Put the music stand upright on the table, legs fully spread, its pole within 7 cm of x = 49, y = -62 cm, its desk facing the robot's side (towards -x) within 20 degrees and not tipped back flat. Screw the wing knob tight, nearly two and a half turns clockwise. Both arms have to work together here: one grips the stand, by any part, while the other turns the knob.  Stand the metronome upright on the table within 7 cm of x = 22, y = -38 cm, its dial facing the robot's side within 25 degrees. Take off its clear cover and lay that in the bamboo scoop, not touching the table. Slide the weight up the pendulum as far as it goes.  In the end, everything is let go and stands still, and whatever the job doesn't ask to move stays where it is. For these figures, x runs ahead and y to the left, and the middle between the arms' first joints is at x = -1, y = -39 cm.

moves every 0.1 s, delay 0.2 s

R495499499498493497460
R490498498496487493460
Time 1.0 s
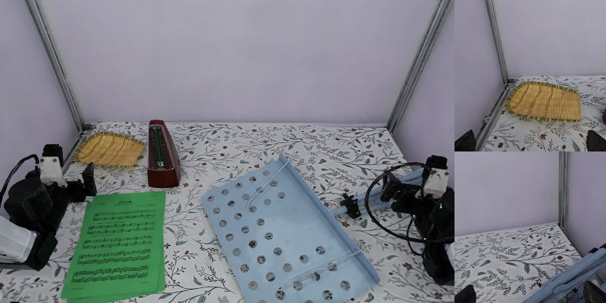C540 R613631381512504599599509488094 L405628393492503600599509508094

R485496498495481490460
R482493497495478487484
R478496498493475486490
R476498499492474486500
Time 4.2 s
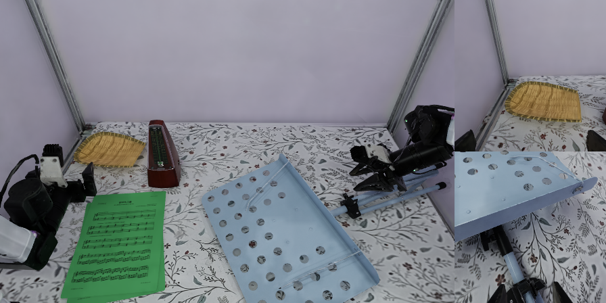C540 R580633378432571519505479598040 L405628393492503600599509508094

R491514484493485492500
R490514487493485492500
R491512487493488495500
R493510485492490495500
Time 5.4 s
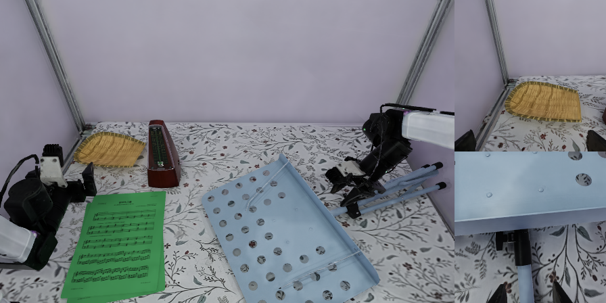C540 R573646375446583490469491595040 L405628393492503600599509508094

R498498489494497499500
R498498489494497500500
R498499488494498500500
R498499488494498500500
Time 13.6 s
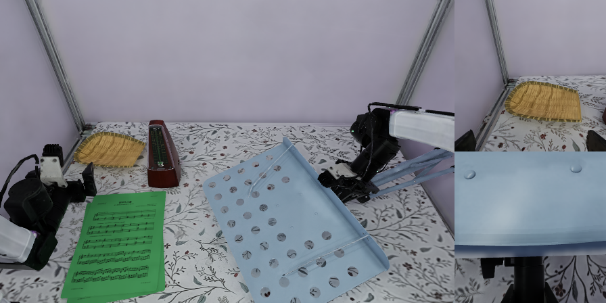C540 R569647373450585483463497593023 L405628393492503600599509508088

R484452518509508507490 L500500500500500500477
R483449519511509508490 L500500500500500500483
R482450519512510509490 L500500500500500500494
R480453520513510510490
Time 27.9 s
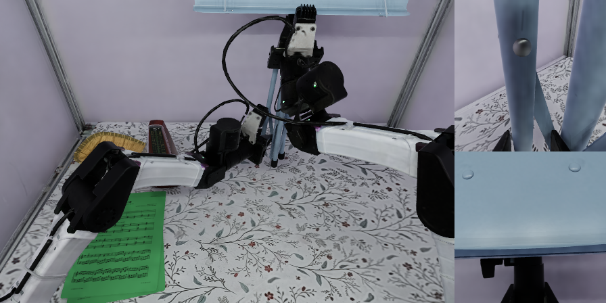C540 R539548415504442581600502496023 L533627421567514573573507432033

R501497499 L499503501
R501497499
R501497499 L499495500
R501498499 L499494500
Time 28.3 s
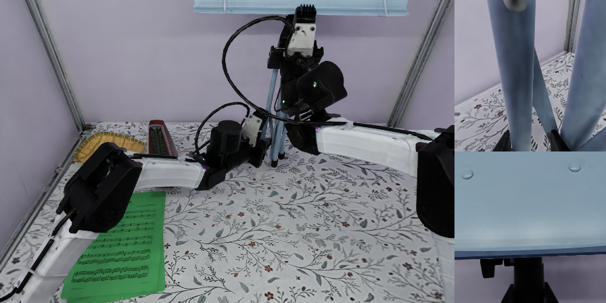C540 R539548415504442581600502496023 L533630421567517573573507432033

R501498499 L499493500
R501498499 L499494500
R501498499 L499494500
R501498499 L500494500501500499468
R501498499 L500494500501500499468
R501498499 L500494500501500499480
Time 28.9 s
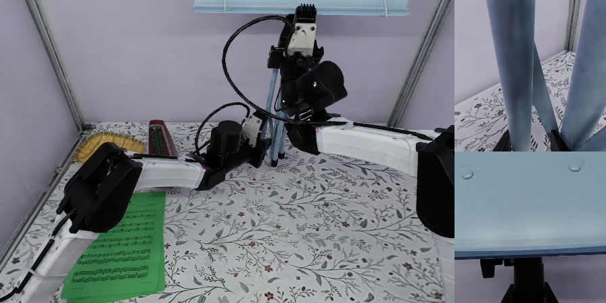C540 R539548415504442581600502496023 L533630421567517572573507432027

R502498499 L501493499501501499489
R504499500500500500490 L498495502502500501489
R506501501499501498490 L494497505502499503489
R509502501499502497490 L489500510504498506490
R513503502498503496490 L486504513505498510490
R515504501497503495490 L481507516507497514490
R520506502497503494490 L476511521509497518490
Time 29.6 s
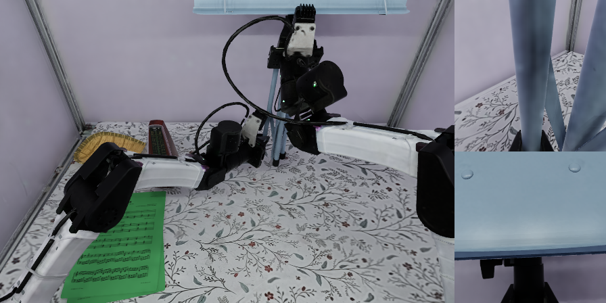C540 R538548416504442581600502496023 L532631421566517573573507432012

R523506501496504492490 L473512523510496521490
R523506502496505491490 L472511525511496523490
R523507502496505490490 L471508526511496523490
R522507502496506489490 L470505526511495523490
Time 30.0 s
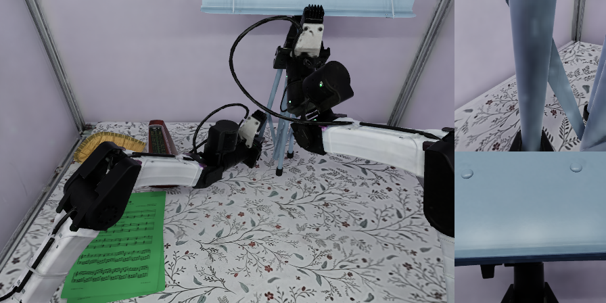C540 R543549416505443582600503496023 L529634424564521574572518433012

R522510503495506488490 L470504525511495523490
R521512504495506488490 L469503525511494523490
R521514505494506487490 L470501525510494523490
R520515506494506487490 L470499525510493523490
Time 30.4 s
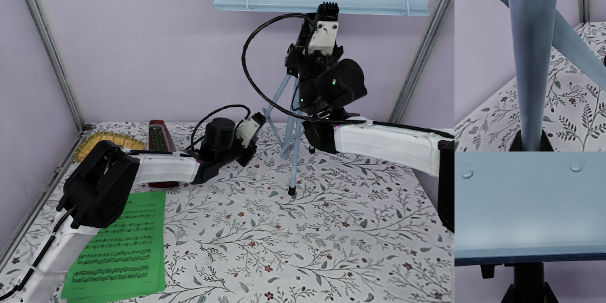C540 R549547415506442581600504496023 L525637429561525575567535434012

R518516507493506486490 L469498525510492522490
R516518508493506484490 L467497525510491521490
R511521510492508482490 L460497526508489518490
R508525512490509480490 L455498527506488514490
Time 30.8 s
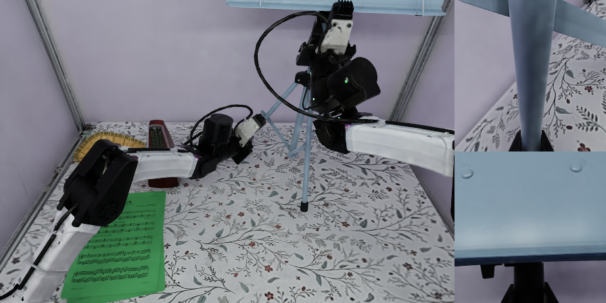C540 R555546414507442581600505495023 L522637432557529577560549437012

R506528515489510479490 L454498527504487511490
R505530517488511477490 L453497527503485508490
R505529516488511477490 L457497524503485506490
R504528515488511477490 L460496522502486505490
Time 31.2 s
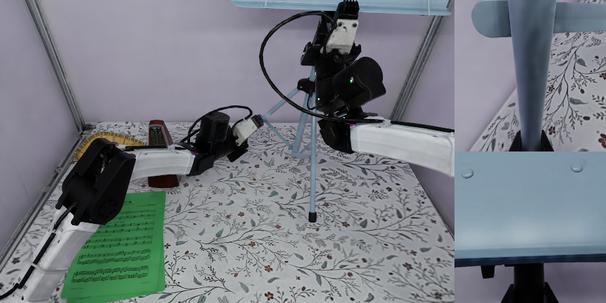C540 R556546414507442581600504495023 L518638435554530578555558440012

R503525513490510479490 L467495518502488503490
R503523511491508482490 L473495514501490503490
R502518508493506485490 L480494510501493502490
R501515505495504488490 L486494506501495501490
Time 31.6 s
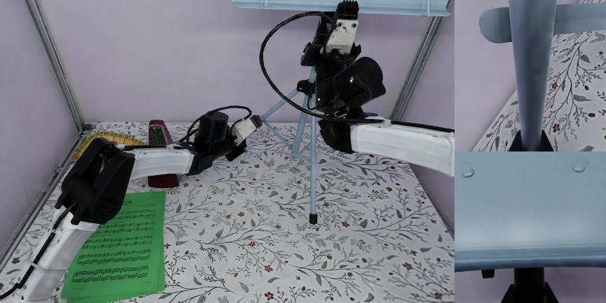C540 R556547414507442582600504495023 L517638436553531579554559440012

R500513503496503490490 L491494503501496501490
R500512503496503490490 L491493503501497501490
R500511502497502492490 L495493501
R499509500498501493490 L498493499501499501490
R499508499498500494490 L500493497501500500490
R499506498499499495490 L502493496
R498505497500499497490 L503492495501501500490
R498504496500498498490 L504492494501502500490
R498503495501497499490 L505492494
R500503496 L505492494
R500503497 L505492494
R500503496 L505492494
R500503496 L505492494
R500503496 L505492494
R501503497 L505493494
R501503497 L504493494
R500502497 L504493495
R499502496 L503492495
R499501496 L503492496
R499501496 L504492496
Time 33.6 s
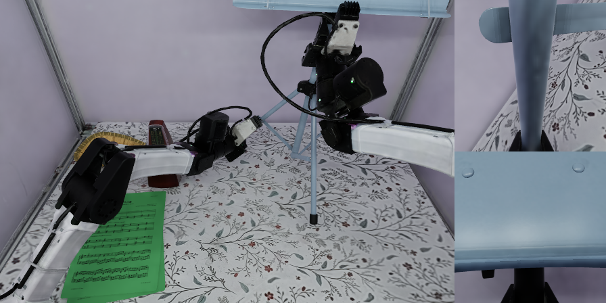C540 R557547415507443582600504495023 L517639436553531579554559441012

R499501496 L504492496
R499501496 L503492496
R499501496 L503492496
R499501496 L503492496
R499501496 L503492496
R498501497 L503492496
R497500498501499497490 L502492497
R496500499501499497490 L501492498
R496499499501499497490 L501491498
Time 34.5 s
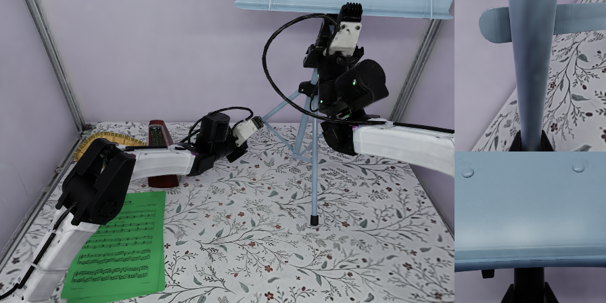C540 R558547414507442582600505495023 L518639435553531579554559441012

R496499499501499497490 L501491498
R496499499 L502491498
R496499499 L502491499
R496499499 L502491499
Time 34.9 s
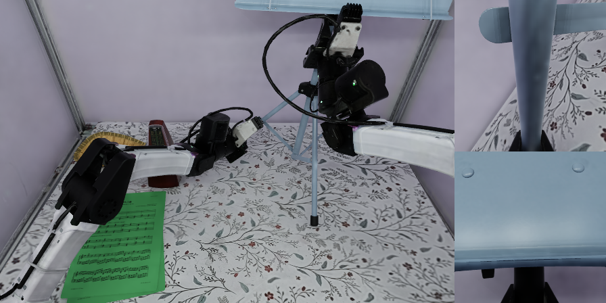C540 R558548414507443582600505495023 L518639435552531579554559441012

R496499499 L502491499
R496503499 L506496497
R496508500 L509500496
R496517501 L508508496
R496526504498500498490 L508515497
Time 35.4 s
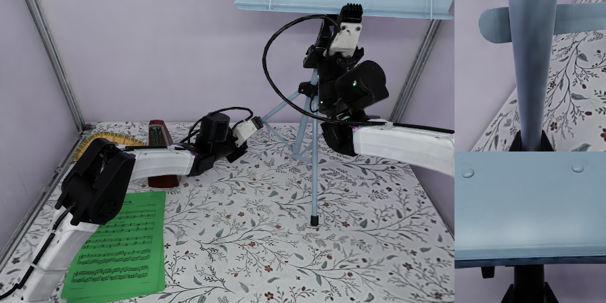C540 R558547413506442581600505496023 L518639435552531579554560441012

R496535507496500497490 L507522497
R494542511494501497490 L506526499
R493546514492501496490 L507528500501502498490
R492550518490501495490 L507529501502502497490
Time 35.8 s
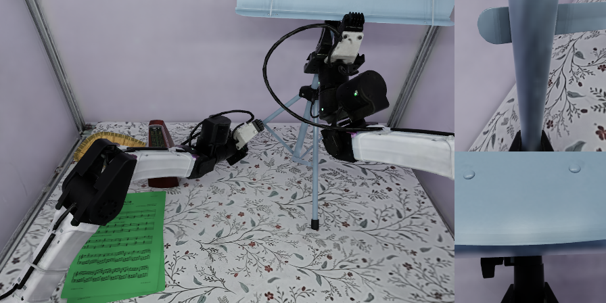C540 R558550411506439579600505497023 L518641434552532579553560440012

R491553520489502494490 L506528502501502497490
R489555523488502494490 L504527502501502498490
R489551524488501494490 L503522503501502498490
R488552525487502494490 L503520503501502498490
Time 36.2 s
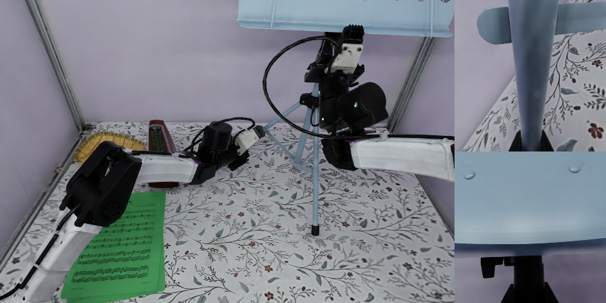C540 R559554410506438579600505497023 L519645433553532579553560440012

R489552526486502494490 L503517503501502498490
R488553526486502494490 L503517503502502498490
R488552526486502494490 L503516503501502498490
R488554527485502493490 L503515503502502498490
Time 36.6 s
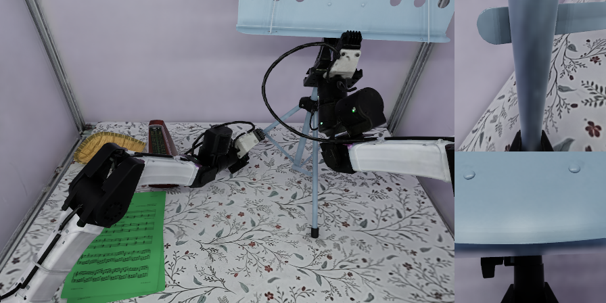C540 R559556410505439579600505497023 L519648433553532579553560440012

R488555527484502493490 L503514503502502498490
R488556527484502493490 L503513503502502498490
R488556528484502493490 L503512503502502498490
R488557529483502492490 L503512504502502498490
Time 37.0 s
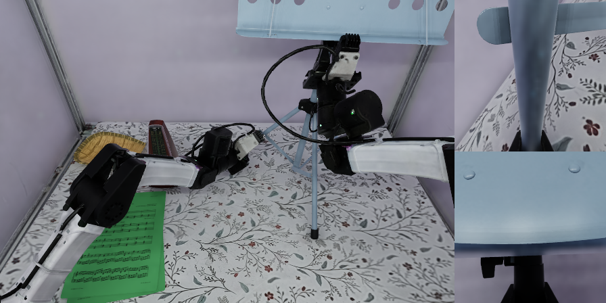C540 R558558410505439579600505497023 L519649433553532579553559440012

R488556529483502492490 L502511504502502498490
R488555528483502492490 L503510504502502498490
R488554528483502492490 L503510504502502498490
R488554528484502492490 L503509504502502498490
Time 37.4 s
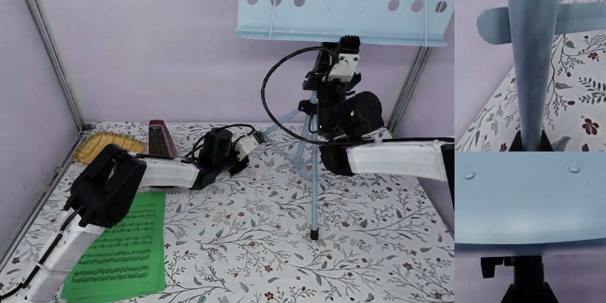C540 R558558410505439579600505497023 L519650433553532579553559440012

R488554528483502492490 L503509504502502498490
R488554528484502492490 L503509504502502498490
R488554528484502492490 L503509504502502498490
R488554528484502492490 L502509504502502498490
R488553528484502493490 L502508504502502498490
R489550527484503493490 L502504504502502498490
R490545524485503493490 L502498504503501499490
R491542523486503494490 L502494504504501499490
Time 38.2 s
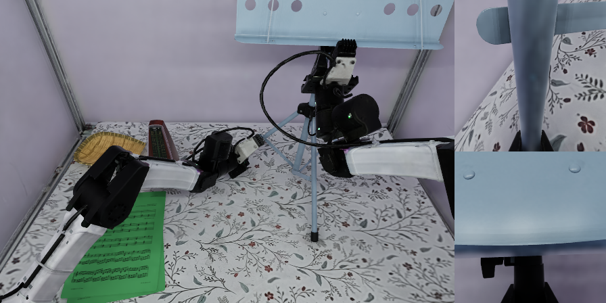C540 R558561412505440580600504497023 L519653433553533578554558439012

R491541522486503494490 L502494504504501499490
R491541522486503494490 L501494504504501499490
R491542523486503494490 L502494504504501499490
R491542523486503494490 L502494504504501499490
R491542523486503494490 L501494504504501499490
R491542523486503494490 L501494504504501499490
R491541522486503494490 L501494504504501499490
R491541522486503494490 L501494504504501499490
R491540522486503493490 L502494504504501499490
R500528517489505497518 L501499502502501500490
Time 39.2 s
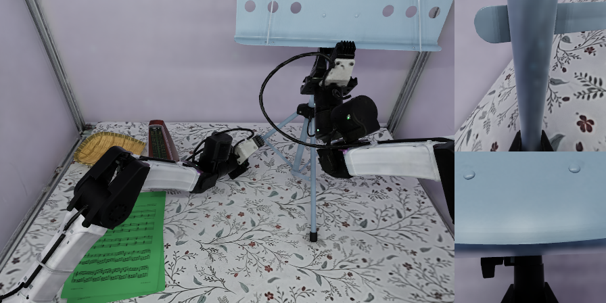C540 R558562412505440580600504497023 L519654433553533578554558439012

R509517511493507501518 L500503500500500500490
R509520499491506500517 L500503500
R510522486488505499500 L500503500
R510525475486504499500 L500503500
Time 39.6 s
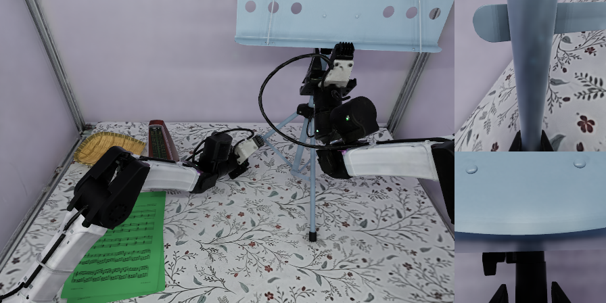C540 R558562412505440580600504497038 L519654433553533578554558439012

R511518466486503499500 L500503500
R515512467487501500500 L500503500
R519519474485499499500 L500503500
R522530484482495498500 L500503500
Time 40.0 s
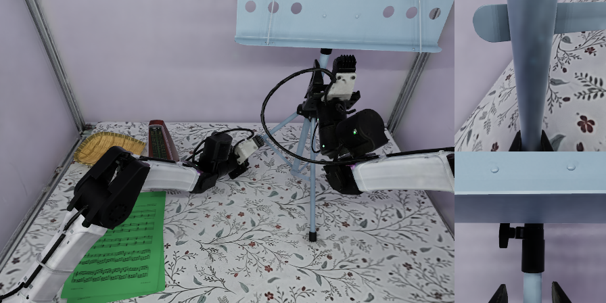C540 R557567403500444583600499500039 L519654433553533578554558439012

R521537491480491498500 L500503500
R521542496479486498500 L500503500
R526543500479485498500 L500503500
R524544501479483498500 L500503500
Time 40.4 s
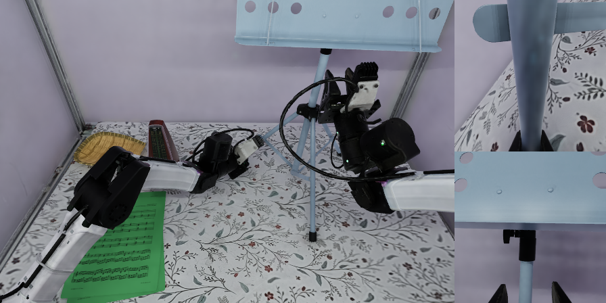C540 R561568393490450586599497510039 L519654433553533578554558439012

R520544500479481498500 L500502500
R515543500479480499500 L500502500
R514543500480480499500 L499502500
R513542501480481499500 L499502500
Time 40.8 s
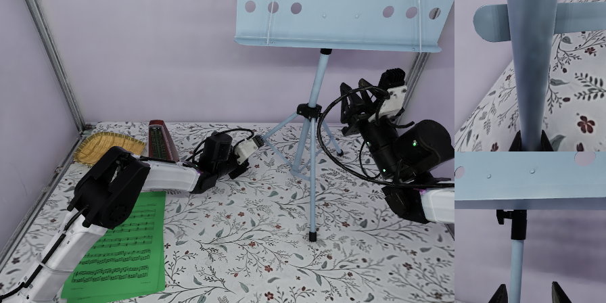C540 R568573390473460587596495527039 L519654433553532578554558439012

R512542502481481499500 L500503500
R511540504481481498500 L500503500
R510539506482482498500 L499503500
R509540510482482497500 L499502500
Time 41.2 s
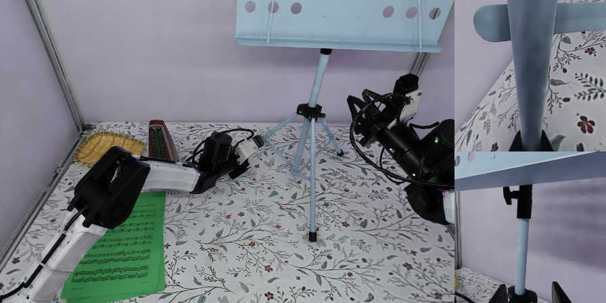C540 R572579389453469583588494547039 L519654433553532578554558439012

R507541515482481496500 L499502500
R508540521483481496500 L499503500
R508535522484481495500 L499503500
R508532521485482495500 L499503500
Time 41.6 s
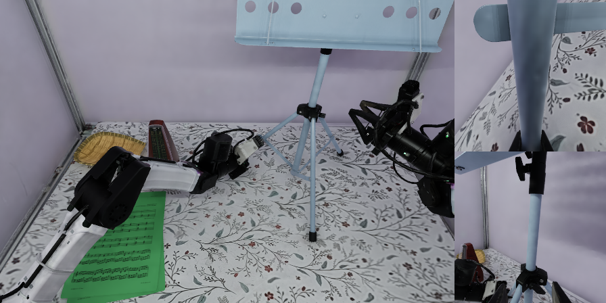C540 R574587389434480573575494566039 L519654433553532578554558439012

R508529519486484496500 L499503500
R508528517487487497500 L499502500
R508524514487493498500 L499503500
R509523514488496498500 L499502500
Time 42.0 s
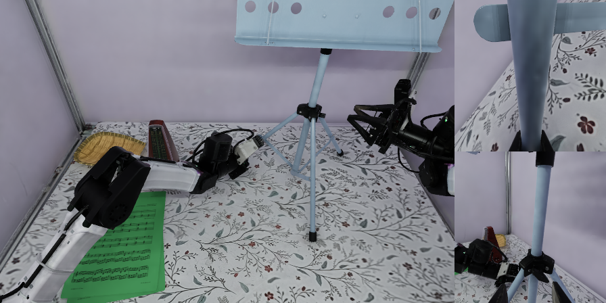C540 R574593393418489557558493581039 L519654433553532578554558439012

R510520514489499499500 L499503500
R512520518489500499500 L499502500
R513523520487500499500 L499502500
R512523520487500499500 L499503500
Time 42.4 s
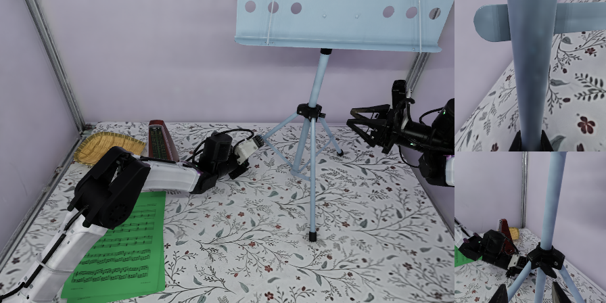C540 R574595394411494546546493588039 L519654433553532578554558439012

R512521520488501499500 L499502500
R511520517488503500500 L499502500
R511518516488506501500 L499502500
R511516515489508501500 L499503500
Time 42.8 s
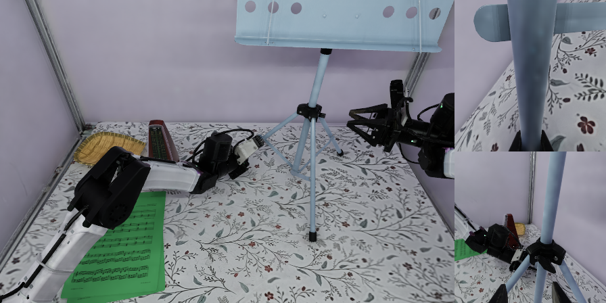C540 R575598395408497539539493592039 L519654433553532578554558439012

R511514516489509501500 L499502500
R511514516490509501500 L499502500
R511513516490509502500 L499502500
R511512516490509502500 L499502500
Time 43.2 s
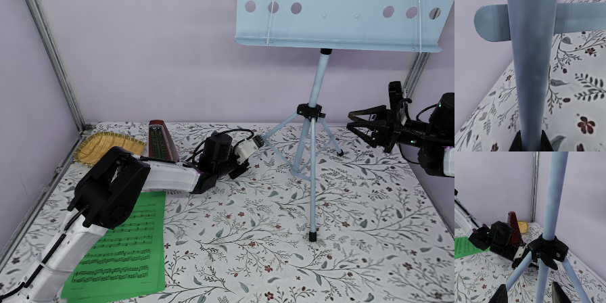C540 R575599395407498537537494593039 L519654433553532578554558439012

R511511517490509502500 L499502500
R511512517490510502500 L499502500
R511511517490510502500 L499502500
R511512517490510502500 L499502500
R511512517490510502500 L499502499
R511512517490510502500 L499502499
R511512517490510502500 L499502500
R511512517490510502500 L499502500
R510511516490509502500 L499502500
R509510514492508501500 L499502500
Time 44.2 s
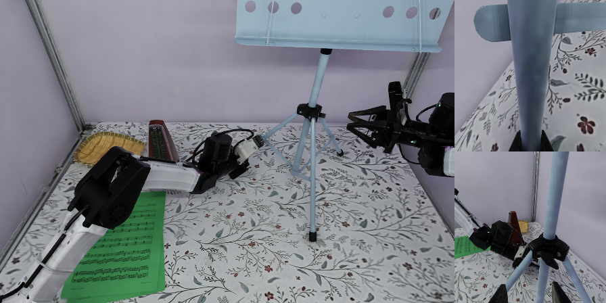C540 R575599395407498537537494593039 L519654433553532578554558439012

R506506511494506501500 L499502499
R504502508496505501500 L499502499
R503501507497504501500 L499502500
R503501507498504500500 L499502500
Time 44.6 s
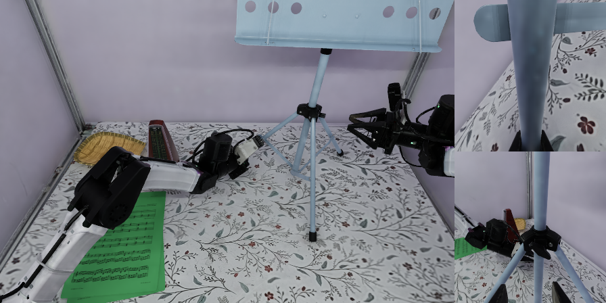C540 R577602397409500541541500591039 L519654433553532578554558439012

R503501506498504500500 L499502500
R503501506498504500500 L500502499
R503501506498504500500 L499502500
R503501506499504500500 L499502500
R503501506499504500500 L499502500
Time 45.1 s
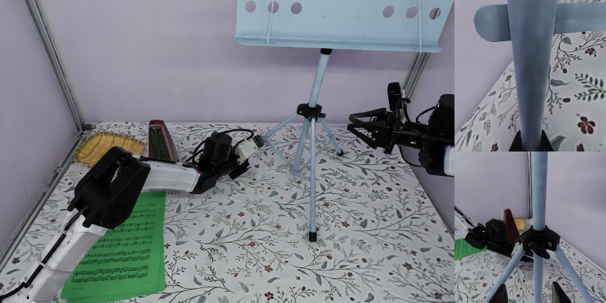C540 R577602397409500541541501591039 L519654433553532578554558439012

R503500506499504500500 L499502500
R503500506499504500500 L499502500
R500501508506504497511 L499502499
R498501510513504494511 L500502499
R495502511519504491507 L499502500
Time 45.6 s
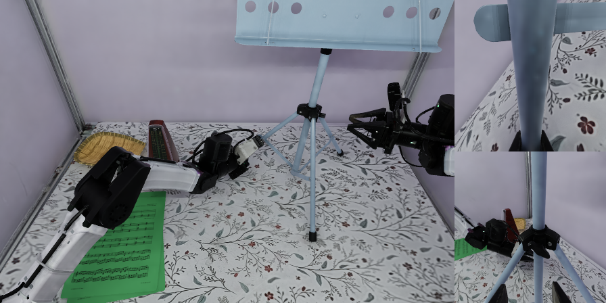C540 R577602398409500541541501591041 L519654433553532578554558439012

R493502512523504489500 L499502499
R492501512525504488500 L500502499
R489500511526503488500 L499502500
R487501511526502488500 L499502500
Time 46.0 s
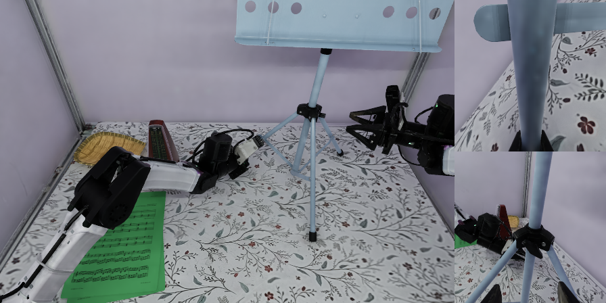C540 R577603400410501543542485589049 L519654433553532578554558439012

R487502511526502488500 L500502499
R488501511527502488500 L499502499
R488500511528503487500 L499502500
R487498510528503487500 L499502500
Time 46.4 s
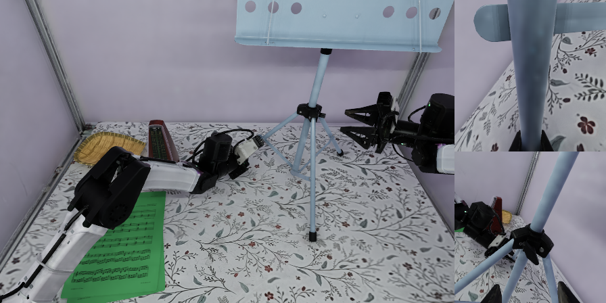C540 R574604402410501543539462584049 L519654433553532578554558439012

R487498511528503487500 L499502500
R485499511525502489500 L500502499
R484501512521502490500 L500502499
R486501510516503492500 L499502500
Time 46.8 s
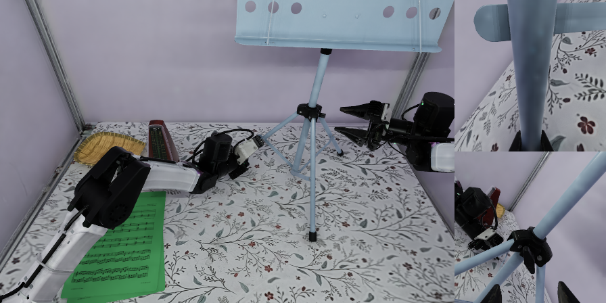C540 R572603403410501543534441573049 L519654433553532578554558439012

R487500509513503494500 L499502500
R488499508510503495500 L499502500
R488499509509503496500 L500502499
R487500509508502496500 L499502500
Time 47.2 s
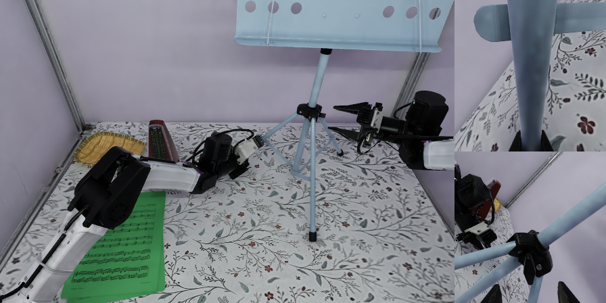C540 R568604405410501543528426561049 L519654433553532578554558439012

R487501508507502497500
R490501507505502498500 L500502499
R493501506503503498500 L499502500
R495500505502503499500 L499502500
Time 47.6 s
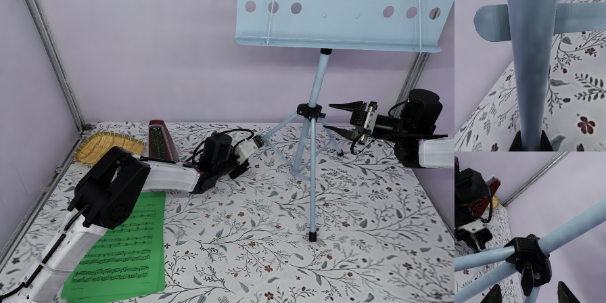C540 R566604407410501543526421556049 L519654433553532578554558439012

R496498504502503499500 L500502499
R495499503 L500502499
R495499503 L500502499
R495499503 L499502500
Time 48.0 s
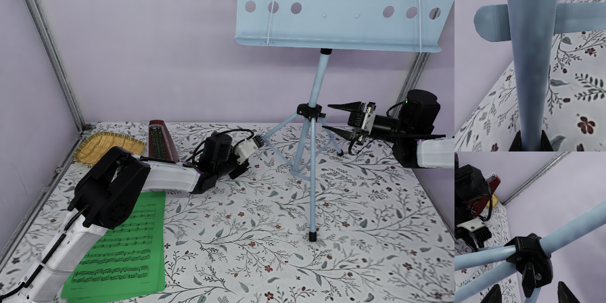C540 R565604407410501543525420554049 L519654433553532578554558439012

R495499503 L500502499
R495499503 L499502500
R495499503 L499502500
R495499502 L500502499
R498499502 L500502499
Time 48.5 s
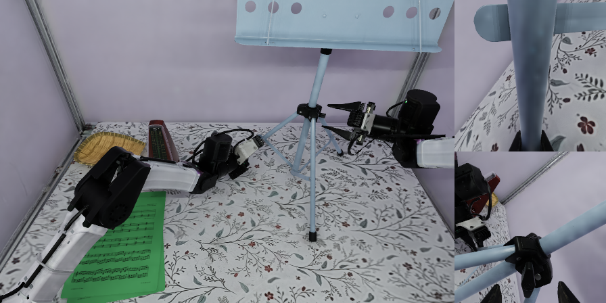C540 R565604407410501544525419553049 L519654433553532578554558439012

L499502500
L499502500
L500502499
R499501500499500500462 L499502499
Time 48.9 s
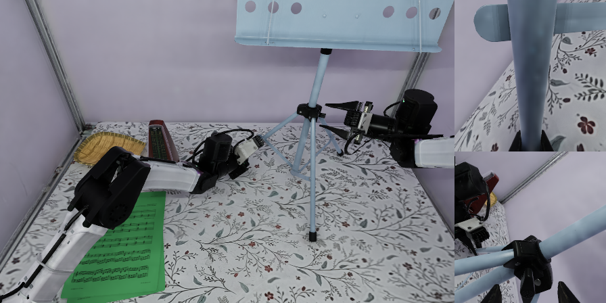C540 R564604408411501545526419553049 L519654433553532578554558439012

R497501499499500500462 L499502500
R497501499479500510475 L499502500
R498500499458500520500 L499502500
R499499499440500530500 L500502499
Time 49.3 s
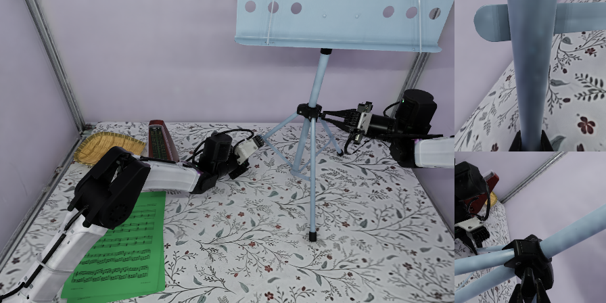C540 R564604408411501545526420554012 L519654433553532578554558439012

R500500499429500535500 L499502499
R500499499425500537500 L500502499
R500498499423501538500 L499502500
R500498500422501538500 L499502500
